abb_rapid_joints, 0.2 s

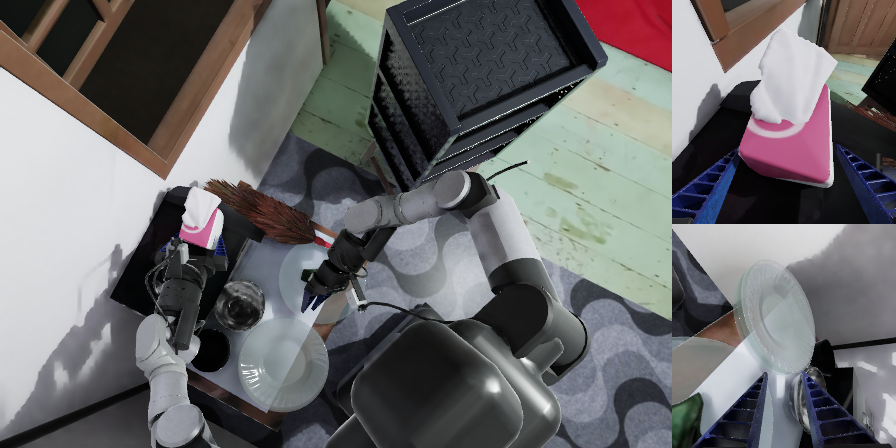R joints -56 -39 93 -71 18 -37 -100, 262 41 112, -24 84 -49, 31 54 78, 38. L joints -65 41 -96 -46 31 -24 37, 576 120 153, 59 -63 -50, -73 -69 0, 103. Camera 231 -25 1362, 11 -10 -99, -68 -73 0
T_ROB_R: MoveAbsJ [-56.2,-39.1,92.6,-71.3,18.4,-36.6,-100.1], vmax, fine, tool0;
T_ROB_R: g_MoveTo 38.1;
T_ROB_L: MoveAbsJ [-65.1,41.4,-95.9,-45.9,30.6,-23.7,36.7], vmax, fine, tool0;
T_ROB_L: g_MoveTo 102.6;

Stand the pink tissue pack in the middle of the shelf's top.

T_ROB_R: MoveAbsJ [-57.0,-43.0,92.3,-75.3,12.9,-36.7,-90.4], vmax, fine, tool0;
T_ROB_R: g_MoveTo 49.8;
T_ROB_L: MoveAbsJ [-65.2,41.1,-96.1,-45.5,30.5,-23.9,36.6], vmax, fine, tool0;
T_ROB_L: g_MoveTo 103.4;
